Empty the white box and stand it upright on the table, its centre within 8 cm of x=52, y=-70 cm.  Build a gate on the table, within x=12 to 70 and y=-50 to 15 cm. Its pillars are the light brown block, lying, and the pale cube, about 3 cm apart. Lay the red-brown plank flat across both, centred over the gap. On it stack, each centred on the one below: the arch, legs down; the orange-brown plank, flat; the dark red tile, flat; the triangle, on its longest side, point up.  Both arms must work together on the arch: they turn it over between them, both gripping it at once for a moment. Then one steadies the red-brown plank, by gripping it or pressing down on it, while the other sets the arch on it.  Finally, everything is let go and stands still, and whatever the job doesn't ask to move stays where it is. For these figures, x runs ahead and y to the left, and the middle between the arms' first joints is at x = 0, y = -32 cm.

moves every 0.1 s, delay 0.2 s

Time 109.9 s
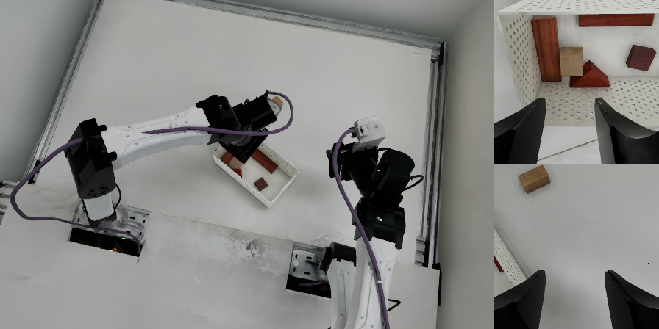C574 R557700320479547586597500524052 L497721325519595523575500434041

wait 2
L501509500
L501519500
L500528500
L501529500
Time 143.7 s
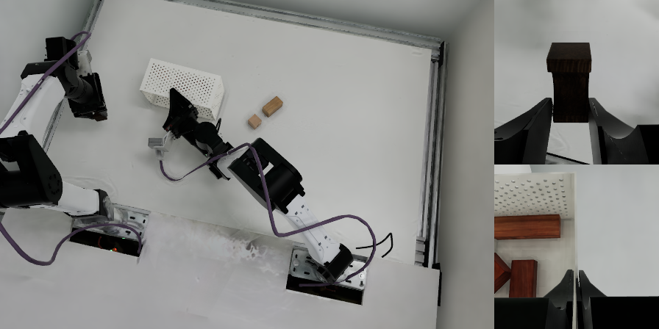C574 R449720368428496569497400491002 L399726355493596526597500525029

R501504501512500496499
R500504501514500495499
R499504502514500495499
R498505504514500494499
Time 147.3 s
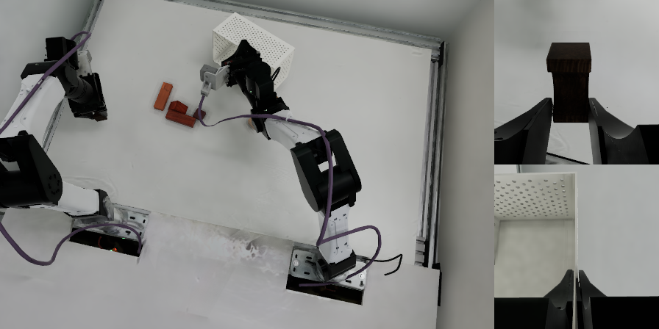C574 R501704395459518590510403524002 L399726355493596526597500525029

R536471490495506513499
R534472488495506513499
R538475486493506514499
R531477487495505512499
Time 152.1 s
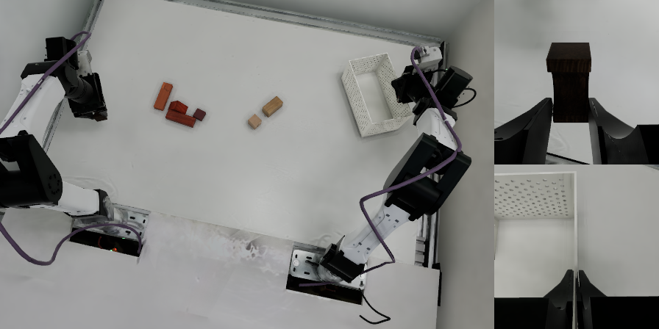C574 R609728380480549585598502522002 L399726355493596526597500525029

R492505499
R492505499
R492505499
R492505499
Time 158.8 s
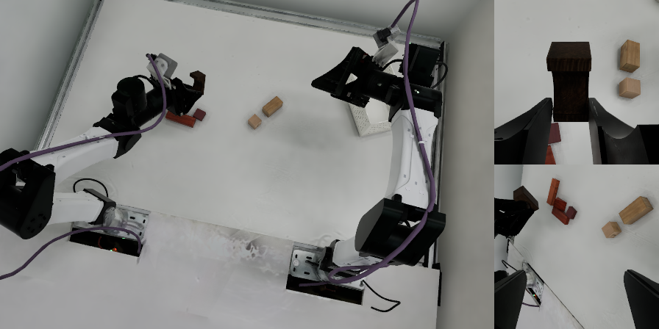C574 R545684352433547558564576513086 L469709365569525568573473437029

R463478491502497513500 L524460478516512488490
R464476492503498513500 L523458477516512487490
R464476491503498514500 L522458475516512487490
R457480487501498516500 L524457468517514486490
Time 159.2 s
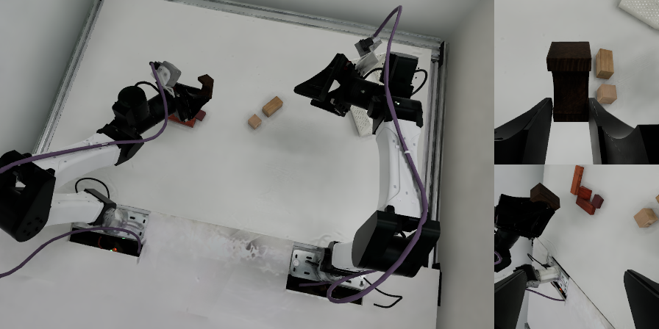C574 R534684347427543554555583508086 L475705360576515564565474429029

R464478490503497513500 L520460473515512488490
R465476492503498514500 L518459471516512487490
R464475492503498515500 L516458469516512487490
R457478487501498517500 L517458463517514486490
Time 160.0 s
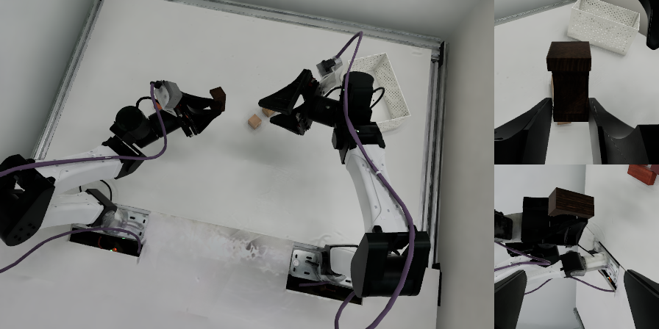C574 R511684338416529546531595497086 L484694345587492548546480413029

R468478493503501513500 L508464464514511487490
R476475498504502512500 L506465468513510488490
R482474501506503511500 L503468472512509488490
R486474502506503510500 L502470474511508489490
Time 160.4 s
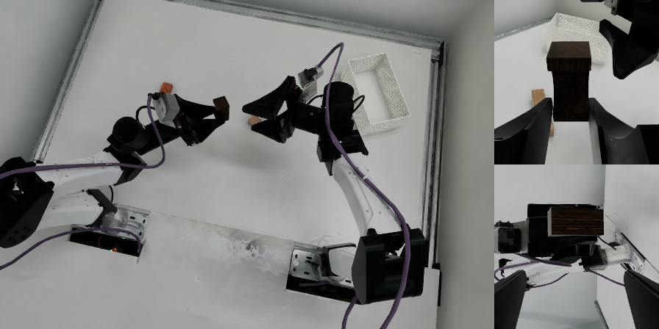C574 R501684333412523542521597491086 L487690337591482539536484408029

R488477501506502509500 L501472475510508490490
R490478501506502508500 L501474478509507491490
R491480501506502507500 L501476479508506492490
R492482501506502507500 L501478480507506492490
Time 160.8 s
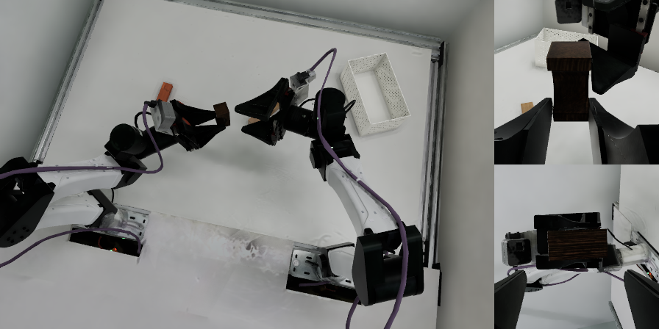C574 R497682332411517542514598489086 L487686333591476533531487406029

R493483502506502505500 L500479480507506493490
R495484503507502505500 L499480481507506493490
R497484504507502503500 L499482483506505494490
R498486504507502503500 L499483485505504494490
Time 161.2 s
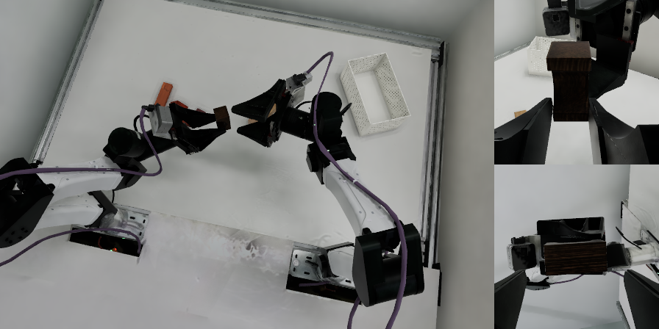C574 R495682331410515542510599488086 L488685330592473530528489405029

R498487504506502502500 L499484488505503495490
R498487504506502502500 L499485489505503495490
R498489503506501502500 L499485490504503495490
R499490502505501502500 L499486490504503495490
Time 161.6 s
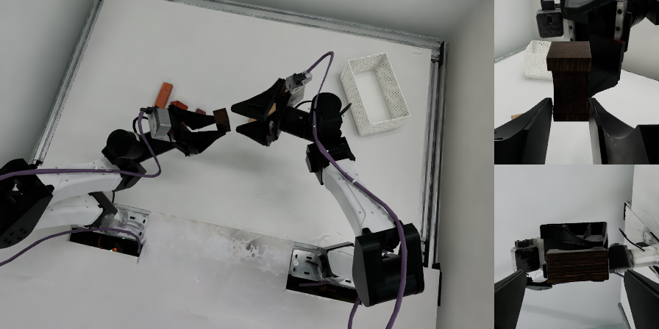C574 R495681332410513543509599489086 L488684329592471528526490404029

R500493501503501501500 L499488491504502496490
R500496500 L500491494503501497490
L500496497
hold
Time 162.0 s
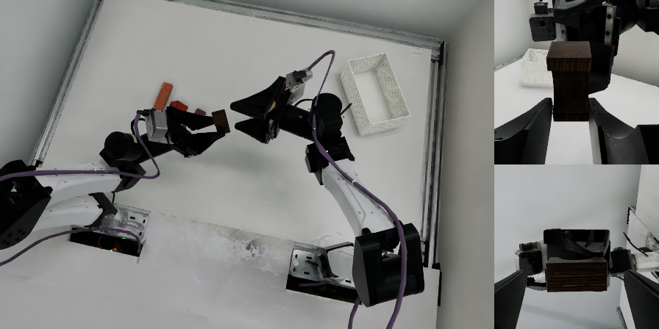C574 R494679332411510544508600493086 L488681326591467525524492403029

L500502502
L500503502
L500503502
L500503502
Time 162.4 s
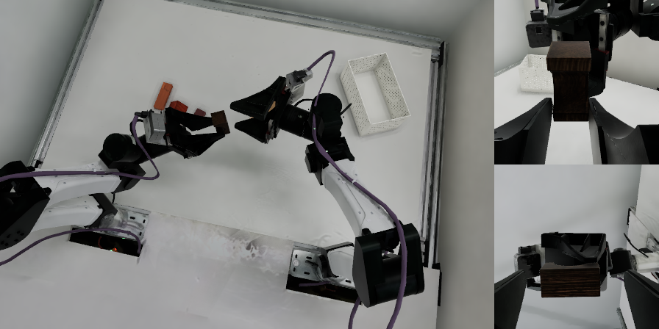C574 R494678332411509544507600494086 L488679326591465524523493403029

L501503501
L500503501
L500503501
L501502501
L501502502
L501501502
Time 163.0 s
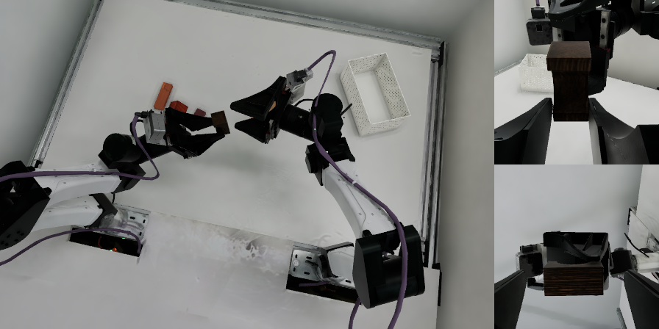C574 R494678332411509544507600494086 L487680326591466524523493403029

L501501502
hold
hold
R497499498501499500500
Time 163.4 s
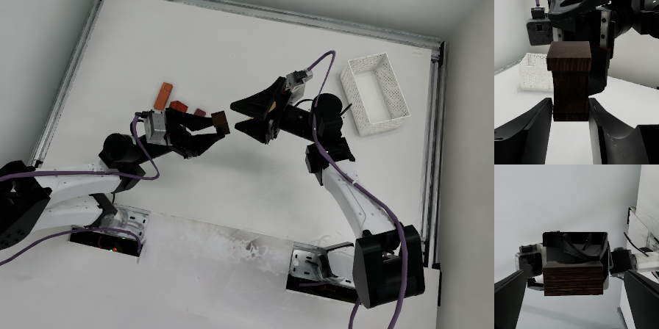C574 R494678332411510544508599493086 L488680326591466524523493403029

R493499496501498500500
R489499494501496500500
R488499493501496500500
R491499495501496500500
R493499497502497500500
R493499498502497500500
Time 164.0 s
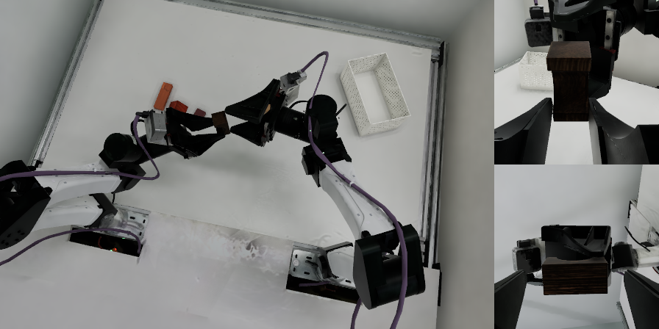C574 R491678329409510541508599493086 L488681326591466524523492403029

R492499498502497499500
R492499498502497499500
R493499499502498499500
R494498500503498499500
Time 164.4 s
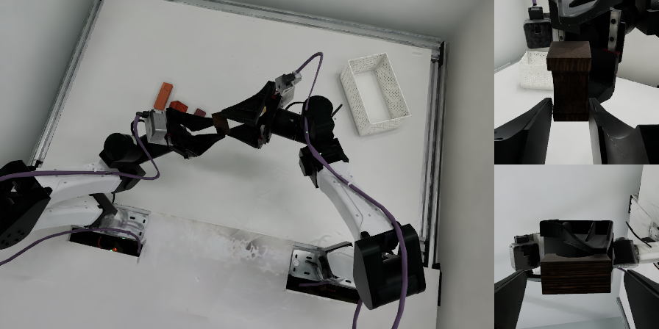C574 R489678328408510538508599493086 L488681326591467524523492403029

R496498502503499500500
R497497503503499500500
R499497504503500500500
R499497504503500500500
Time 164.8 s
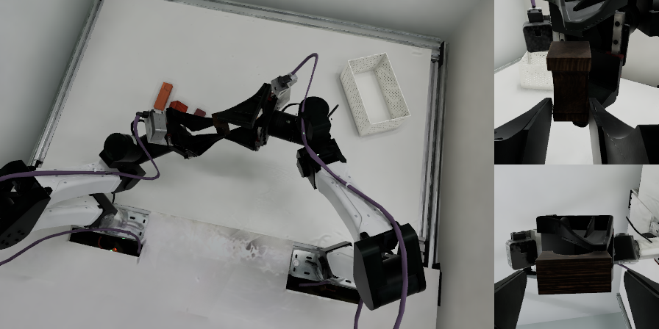C574 R488679326407510536508599493086 L488681326591467524523493403029

R499497504503500500500
R499497504503500500500
R499497504503500500500
R499498504503500500500
R499499503
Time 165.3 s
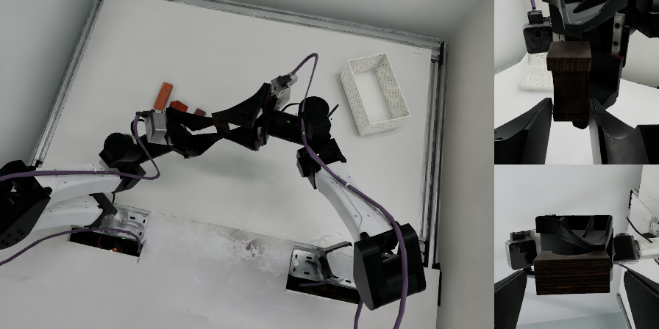C574 R488678327407510536508599493086 L488680326591466524523493403029

R499500502
hold
hold
hold
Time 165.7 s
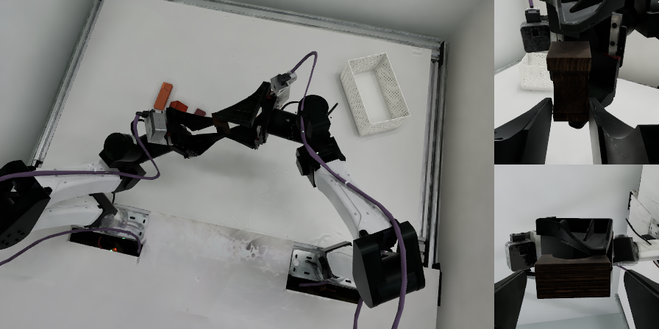C574 R487678327407510536509599495086 L488680326591466524523493403029

hold
hold
hold
hold
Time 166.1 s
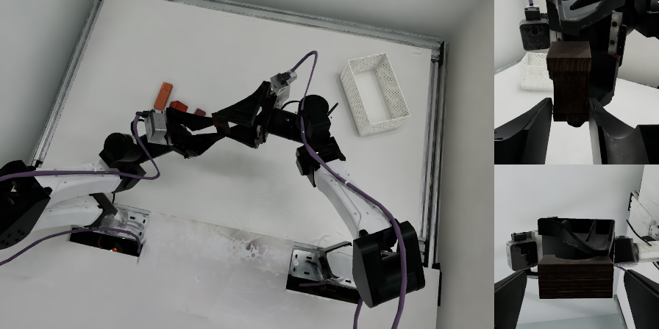C574 R487678327407509536508600496086 L488680326591466524523493403029

R500500500500500500460
R500500500500500500460
R500501500500500500469
R500500500500500500485
R500500500500500500485
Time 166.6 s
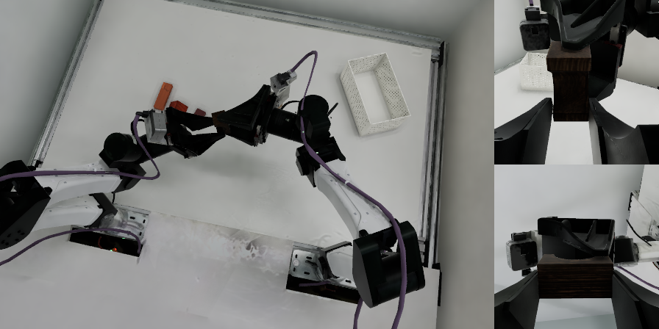C574 R487678327407509536508600496059 L488680326591466524523493403029

R500500500500500500485
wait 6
L500500500500500500517
L500500500500500500517
L500500499500501500515
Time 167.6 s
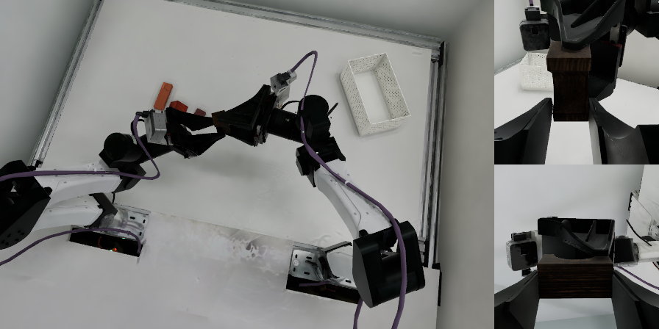C574 R487678327407509536508600496059 L488680326591466524523493403030

L500501500
L500501499
hold
L500498497
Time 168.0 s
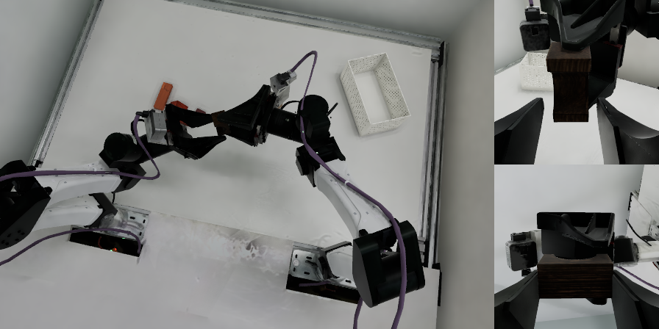C574 R487678327407509536508600496059 L488681326591467524523493403045

L500498497
L500498498
R504499498 L491501496
R508499497 L482505494
R522498492 L474508492500500500518
R535497486 L469514490499500501518
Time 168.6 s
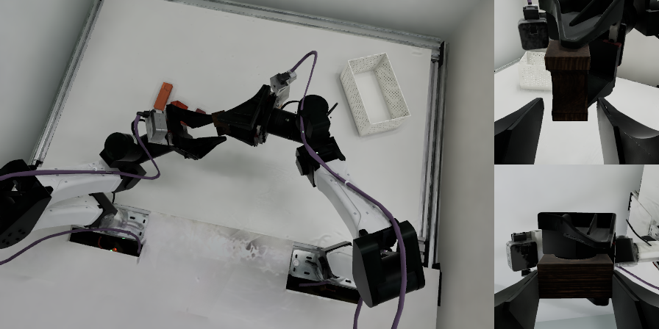C574 R487678327407509536508600496059 L488680326591466524523493403045

R540497482 L472516489498501501513
R536505483500498494490 L479516496498504507500
R527514486500495489490 L485516503497507513500
R526524492502493482490 L486514513498510520500
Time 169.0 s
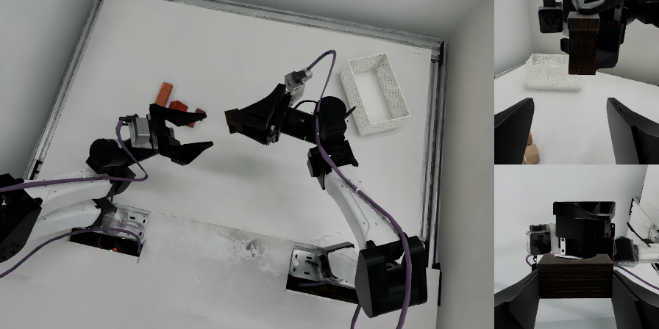C574 R497673326408506539508600502059 L479681324591465523523496403062

R531523497505493478490 L488514519497513525500
R535522500508492476490 L488517523496515529500
R537529499507492474490 L487525522495517531500
R537536496505491474490 L486535520493518532500
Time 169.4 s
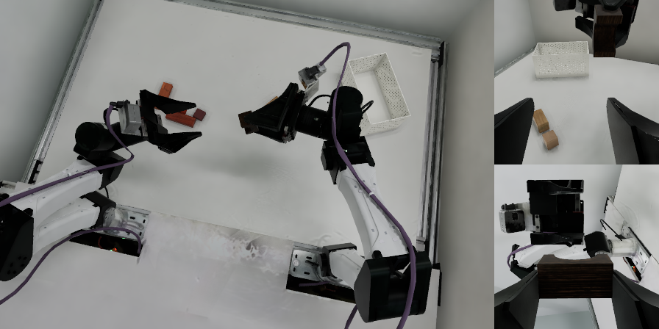C574 R505675328410519539526596513059 L473677333596479518519505402062

R537536492504491474490 L485543519492518532500
R535532491504492476490 L484555514491516530500
R532528491504493478490 L482563510492516528500
R529525491503494481490 L481565509493514525500
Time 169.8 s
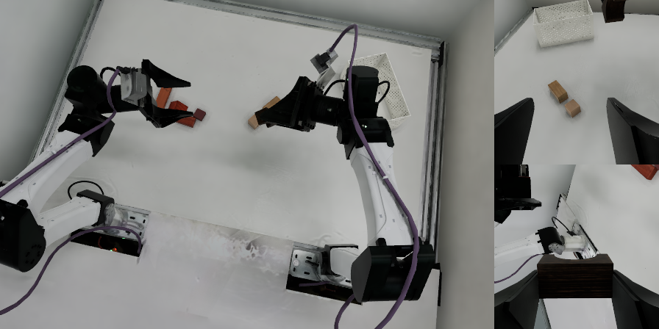C574 R515681332415537537548584526059 L470680343600504507506511401062

R527523492502495482490 L480568507493514524500
R527521494502496483490 L479568504494514523500
R528519495503497484490 L479565501495514522500
R522514494501498488490 L482549492495511516500
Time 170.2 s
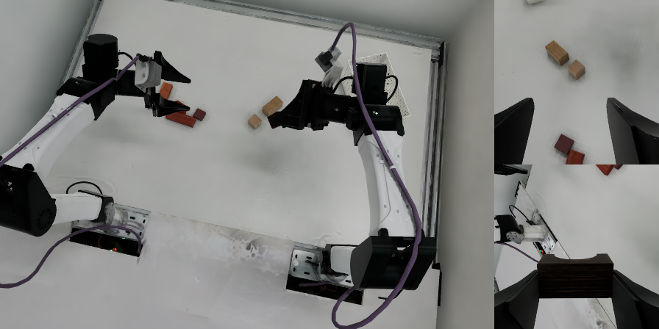C574 R522686333421550537561571535059 L467695352597526498496509401062

R522514495501498488490 L483543490496510515500
R522513496501497488490 L483539494498510515500
R525514498502497486490 L483542503498510517500
R521513496500498489490 L485536500497507513500
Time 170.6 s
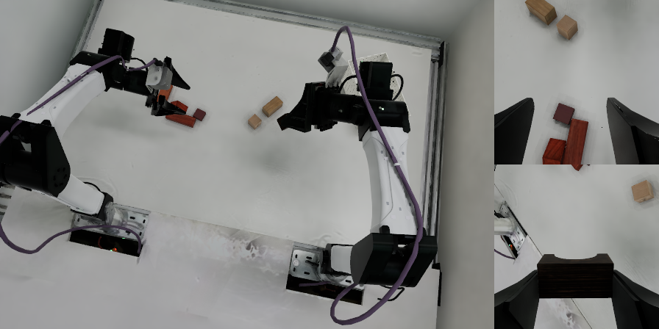C574 R527689334427556538568561541059 L464707355591539490486507401062

R522513495501498488490 L486538495496507514500
R524514496502498487490 L487539493496508516500
R526514497503498486490 L488542495496508517500
R532515500505498483490 L490545492496509519500
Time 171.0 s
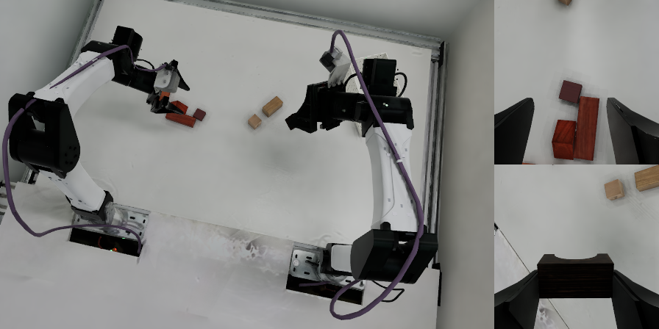C574 R533691335433563540574548547059 L461718359584552486478508403062

R533516500505497481490 L492541487496510520500
R528513498504498485490 L496529485496509516500
R526513498503498486490 L497517486496507511500
R524512498503498487490 L496509485495504506500
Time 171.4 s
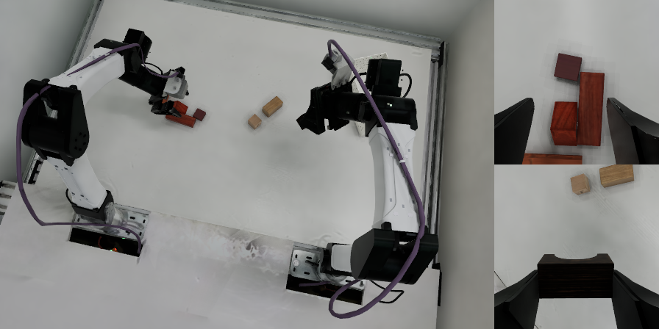C574 R541695338444570544579529554059 L459731362572567481470505405062

R523512498503498488490 L496506484494502504500
R520511497503499489490 L497504484494502503500
R516510496502500492490 L498504483493502503500
R514510495501500493490 L499504483493502502500
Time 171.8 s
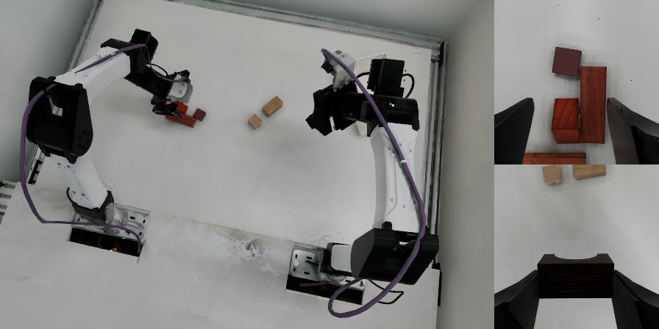C574 R547697340452574547580515558059 L458733362569570481469505405062

R514511493501500493490 L499503483493502502500
R514511492501500493490 L499503484493502501500
R514511491502500492490 L499503487494502501500
R512508491501500494490 L499503490496501501500
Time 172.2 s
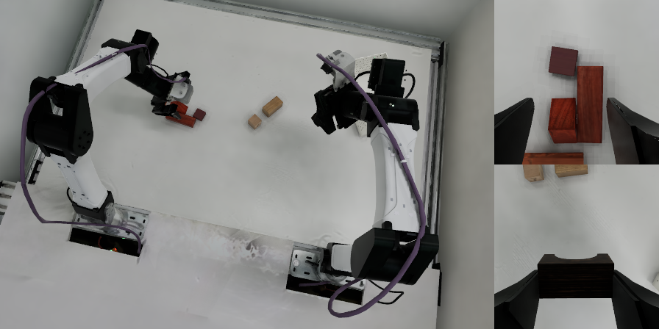C574 R550698341457576549580506559059 L458733360568570479468503405062

R509506491501501496490 L500502494
R507505491 L500500497
R505506490
R504506489
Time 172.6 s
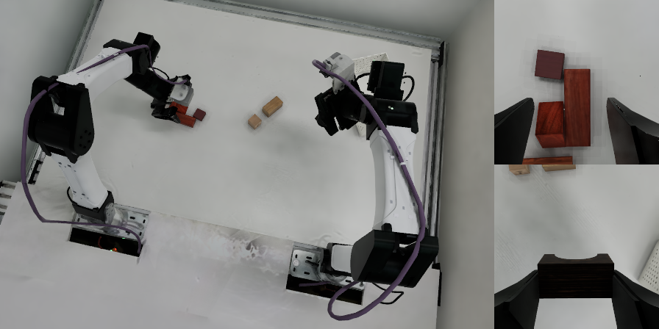C574 R552699342461576552580500560059 L458734358567570475466499406062

R504506488
R503506488497501500490
R503504489
R501503493
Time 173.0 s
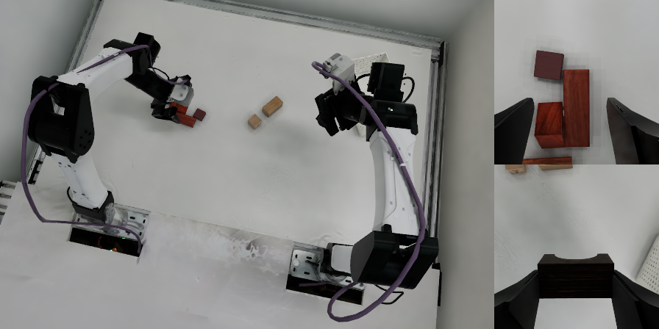C574 R553700341462576552580499560059 L458734358567570475466499406062

R500504494
R500504495
R500503496 L500499502
R500501497 L500498502
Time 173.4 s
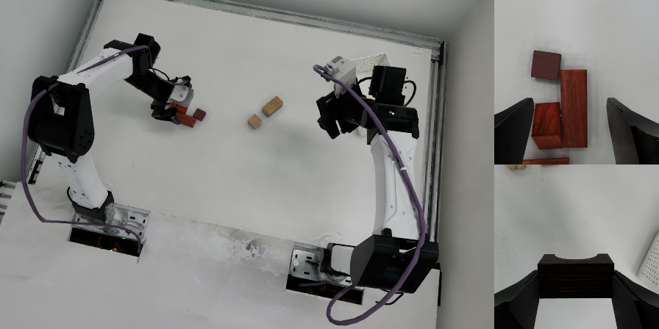C574 R553700340462577552580499560059 L458734357567570475466498406062

R499501498 L500498502
L500498502
L500498502
L500499502
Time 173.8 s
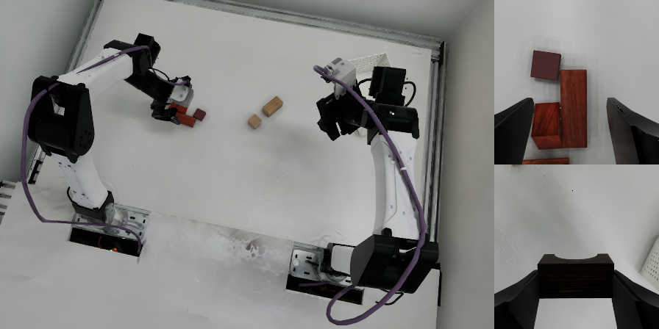C574 R553700339462577551580500560059 L458734357567570475466498406062

L500498502
L501499502
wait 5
L501508499
L501515498
L500518497
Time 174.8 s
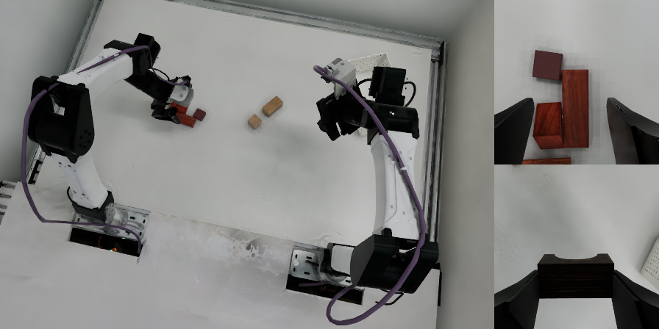C574 R553700339462577551580500560059 L458734358567570475466499406062

L500519496
L501518498
L501519498
L501519498
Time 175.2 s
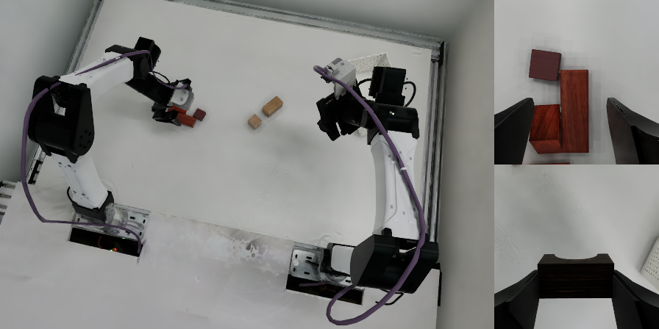C574 R553700339462577551580500560059 L458738357567570477466501406062

L501520497497500500500
L501519496496500501500
L500520494495500501500
L500520494496500501500
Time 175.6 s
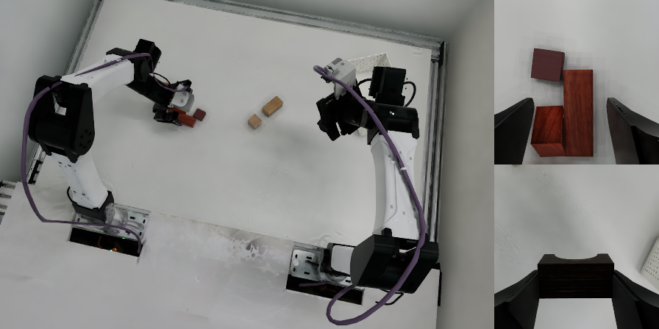C574 R553700339462578551580500560059 L458740358568570478466503406062

L500518494496500501500
L500516494495500501500
L500514494495500501500
L500513494495500501500
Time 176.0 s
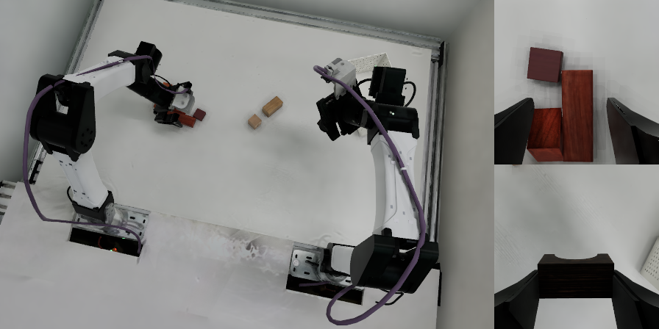C574 R553700339462578551580500560059 L458742358568570478466503406062

L500512495496500501500
L501511495496500501500
L500510495496500500500
L501506495
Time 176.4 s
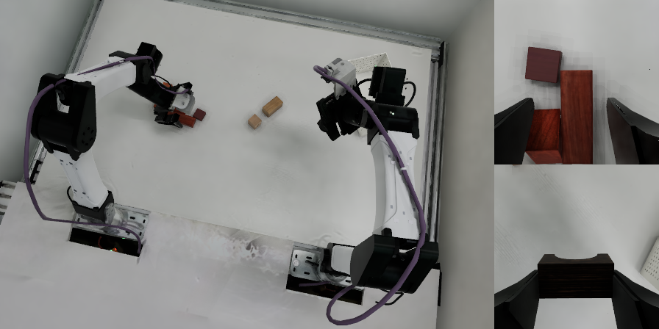C574 R553700339462578551580500560059 L458743358567570477466502406062

L501503497
L501500498
hold
L502499499
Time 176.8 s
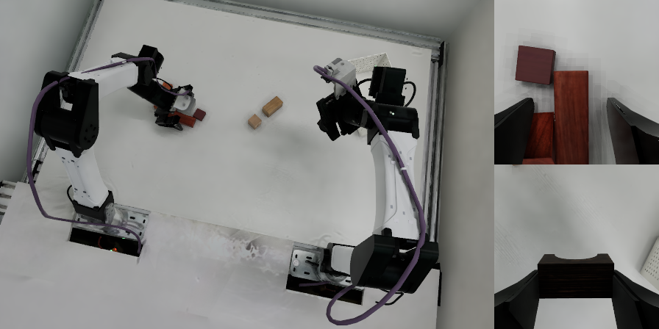C574 R553700339462578551580500560059 L457745357567570476466499406062

hold
L501499499500500500460
L501500499500500500460
L500500499500500500462
L500499500500500500485
